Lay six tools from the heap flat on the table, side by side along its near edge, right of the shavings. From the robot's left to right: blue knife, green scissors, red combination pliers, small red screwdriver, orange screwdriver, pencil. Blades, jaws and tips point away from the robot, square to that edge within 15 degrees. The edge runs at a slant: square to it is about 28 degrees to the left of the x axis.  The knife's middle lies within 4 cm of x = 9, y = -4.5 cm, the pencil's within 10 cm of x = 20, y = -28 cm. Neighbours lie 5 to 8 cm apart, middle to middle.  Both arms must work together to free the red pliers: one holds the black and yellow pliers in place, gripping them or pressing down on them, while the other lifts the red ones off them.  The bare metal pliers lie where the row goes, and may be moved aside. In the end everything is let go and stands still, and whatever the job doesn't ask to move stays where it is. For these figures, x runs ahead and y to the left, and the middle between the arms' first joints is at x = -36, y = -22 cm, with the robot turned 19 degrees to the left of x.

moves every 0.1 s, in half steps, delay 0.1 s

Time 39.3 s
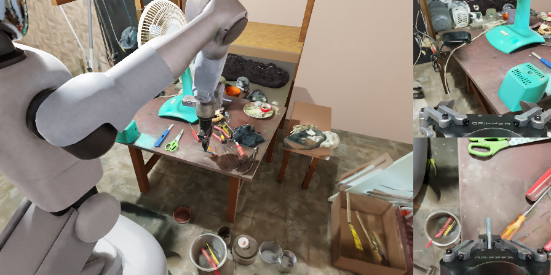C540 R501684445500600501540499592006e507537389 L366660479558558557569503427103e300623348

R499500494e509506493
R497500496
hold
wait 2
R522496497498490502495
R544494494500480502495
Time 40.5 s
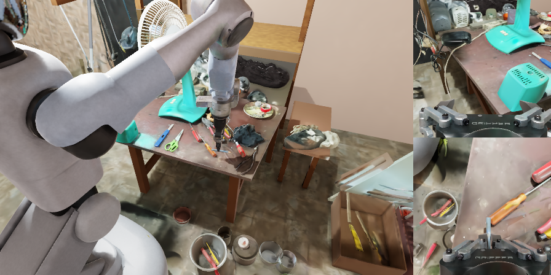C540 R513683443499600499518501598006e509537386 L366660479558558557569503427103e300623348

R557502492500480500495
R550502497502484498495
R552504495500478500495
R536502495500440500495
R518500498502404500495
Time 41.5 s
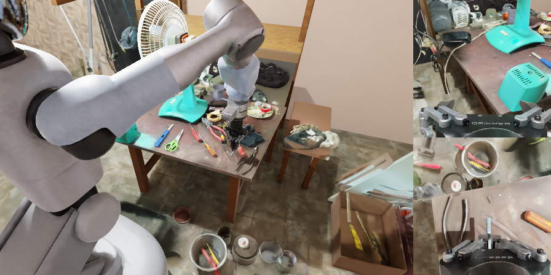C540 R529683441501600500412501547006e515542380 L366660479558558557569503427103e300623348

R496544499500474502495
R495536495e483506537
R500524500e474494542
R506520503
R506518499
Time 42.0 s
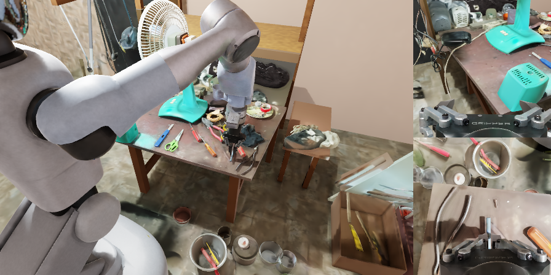C540 R528690441499600500404500528006e513545385 L366660479558558557569503427103e300623348

R499514496
R500504502500500500514e481494525
R498502502500500500513e481492525
R500500502500498498510
hold
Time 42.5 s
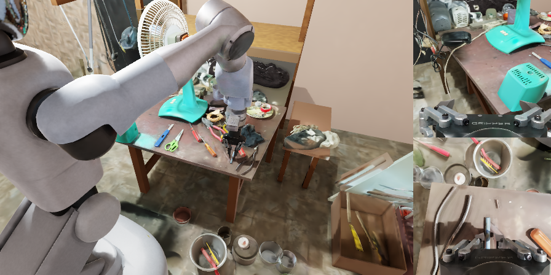C540 R528693440500600500404500528015e511545389 L366660479558558557569503427103e300623348

hold
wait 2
R502468500
R502438500
R503452504
R500486500e492488503
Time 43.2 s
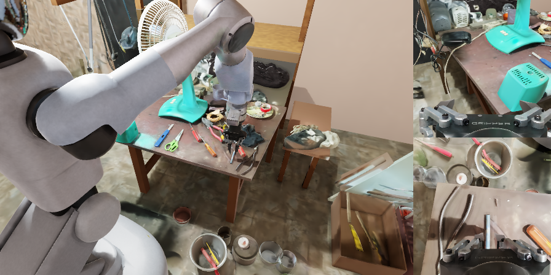C540 R528686441500600500404500528018e510540387 L366660479558558557569503427103e300623348

R497504492e493498509
hold
hold
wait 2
R498500502500548502500
R500500502500594500500
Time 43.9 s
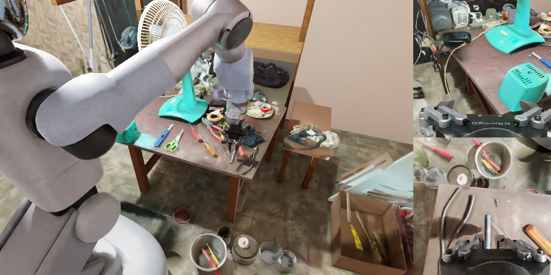C540 R528685440500600500406500534018e509539387 L366660479558558557569503427103e300623348

R508500497498612498500
R507500493496618499500
R507498493496624499500
R505498493496626499500e526514470
R503498494498622500500e537522459
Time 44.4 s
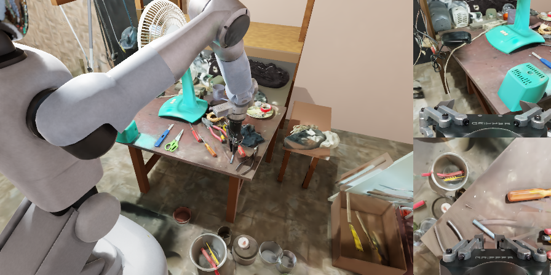C540 R528685441499600501463499593018e508538389 L366660479558558557569503427103e300623348

R495502497500612502500
R495504497498606502500
R495504497498608502500e533530461
R490502501503566504500e529524462
R475500511507524509500
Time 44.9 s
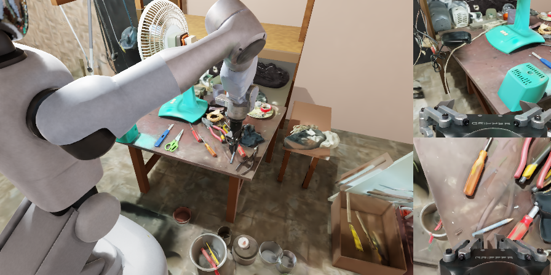C540 R529685441499600500568500574018e516544379 L366660479558558557569503427103e300623348

R456496520514516512506
R449494525518522516506
R441494524519522518508
R447494526518520516505
R461498511512514511500
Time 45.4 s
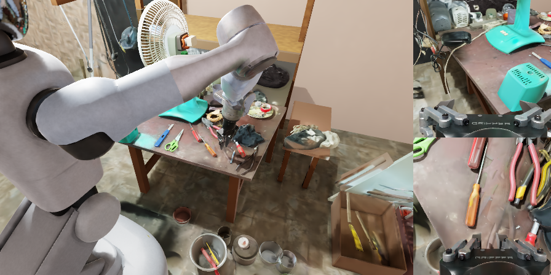C540 R518683448489598516581500559025e521546370 L366660479558558557569503427103e300623348

R469500506509512509505
R469498512511512507500e504500487
R471500510509510507500e503498492
R477500505507506505500
R483498506507506505500
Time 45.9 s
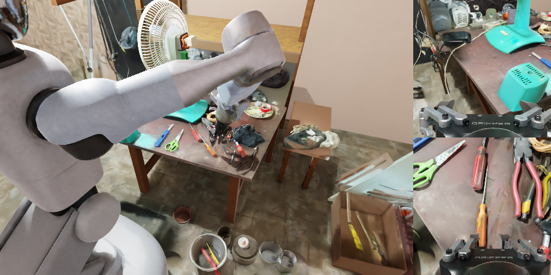C540 R510682451485595526586500550030e523547365 L366660479558558557569503427103e300623348

R488500502505504503500
R490502501502504502500
R488502504504504501500e498496502
R486502504505504503500e498496502
R488500502503504504500
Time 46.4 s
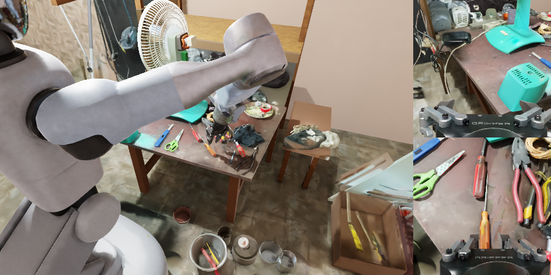C540 R508681453484594531588500547030e523548364 L366660479558558557569503427103e300623348

R490500503504504501500
R494500503
hold
hold
hold
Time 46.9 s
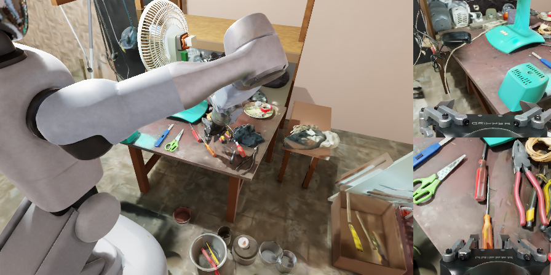C540 R506681453483593534589500545030e523548363 L366660479558558557569503427103e300623348

hold
R498516500
R497530505
R495546507
R493550511500502500500
R495534505
R498518502
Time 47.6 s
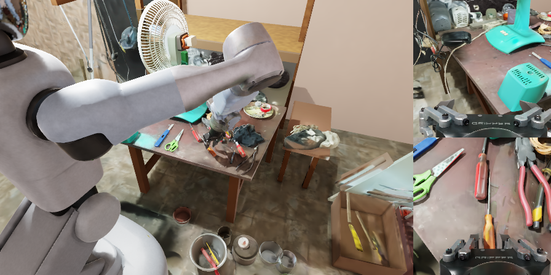C540 R504690454483593534590500544030e523553367 L366660479558558557569503427103e300623348

R499510508
R499508506500498500470
R500504502498498500470
R500500502500500500480
R500500500500500498483e501504496
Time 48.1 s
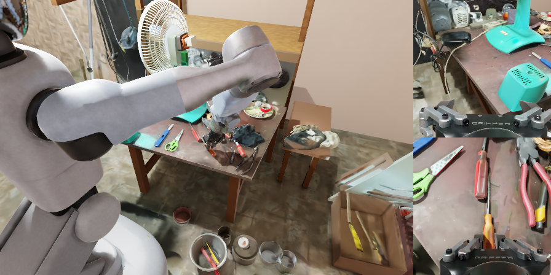C540 R504692455483592534590501544019e523554369 L366660479558558557569503427103e300623348

R500500500500500500483
R500500500500500500483
R504486501
R504470501
R506454503
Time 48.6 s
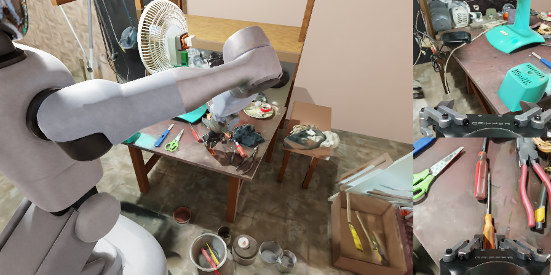C540 R504690455483593534590500544019e523554368 L366660479558558557569503427103e300623348

R505450503
R503468504
R500488502
R497500496
hold
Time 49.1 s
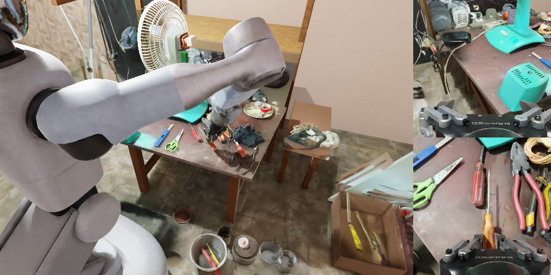C540 R505683456483592534590500544019e523550365 L366660479558558557569503427103e300623348

hold
hold
hold
R502498498500506500490
R503496494500514500490
R502494488500524500490
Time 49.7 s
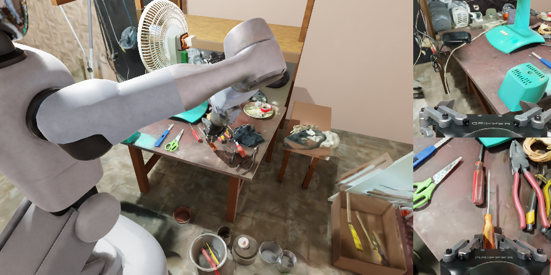C540 R506683455484593534591500540019e524550364 L366660479558558557569503427103e300623348

R502492484500532500490
R499492480500536500490
R499494480500536500490e503494479
R499496480500534500490e500492486
R501498480500534500490
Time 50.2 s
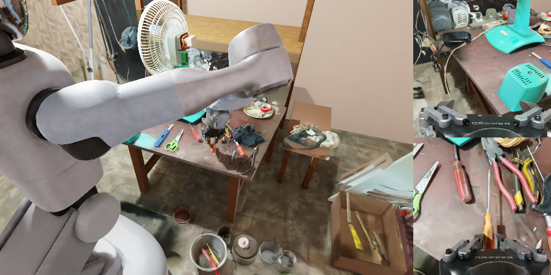C540 R507682451496593537599500510019e525551357 L366660479558558557569503427103e300623348

R501500480500534500490
R500498482500534500490
R499500480500536500490
R501502480500536500490
R499504480500534500490
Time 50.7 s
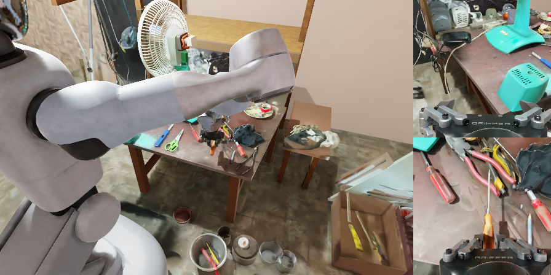C540 R509681446509593536597500477019e526552354 L366660479558558557569503427103e300623348

R501504482500534500490
R501508482500534500490
R502512484500532500490e506528499
R498534488500518500490e505536507
R497550494500508502490
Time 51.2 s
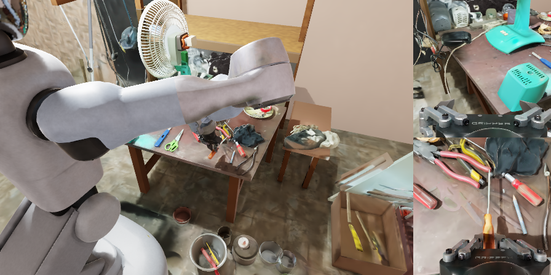C540 R510684441519593532586500449019e527556355 L366660479558558557569503427103e300623348

R499536496
R502520500
R503518504
R500516502
R500512502
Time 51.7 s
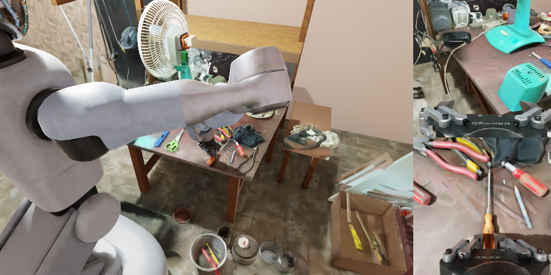C540 R509691440519593531585501447019e527560357 L366660479558558557569503427103e300623348

R502506502500500498514
R502502502500500498513
R502500502500500498511
hold
Re501506496
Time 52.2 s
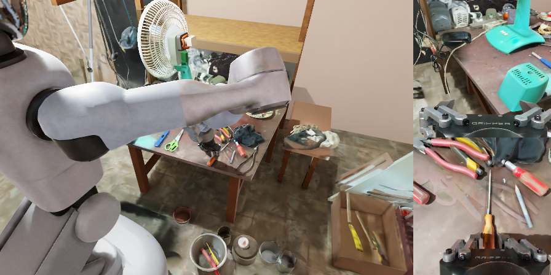C540 R510691440520593531585500447030e527561358 L366660479558558557569503427103e300623348

Re501506494
hold
R499470494
R497440490
R494454497
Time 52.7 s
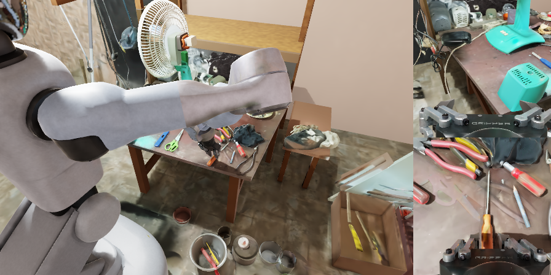C540 R510690440520593531585499447030e527560357 L366660479558558557569503427103e300623348

R492482503
R496500499
Re503508492
Re503508490
hold
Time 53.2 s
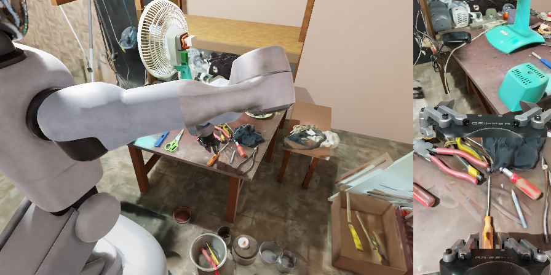C540 R509684440520593531585500447030e527558353 L366660479558558557569503427103e300623348

hold
hold
hold
hold
hold
hold
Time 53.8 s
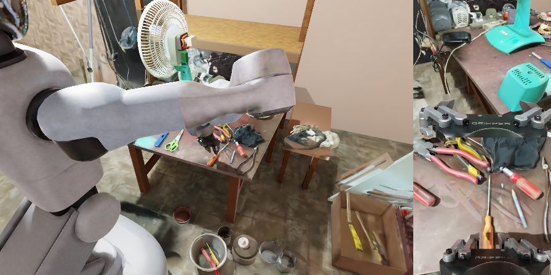C540 R509684440520593531585500447030e528559353 L366660479558558557569503427103e299623349

R495498511500492500500 L517500504500506502493
R491498519500484500500 L531500508501512504493
R487496534502478500500 L552500513503518506477e445498568
R483494541502476500500 L567502517503522508481e438500589
R485496536500478500500 L566504511501524508487
R487496536500478500500 L565502515503524508478
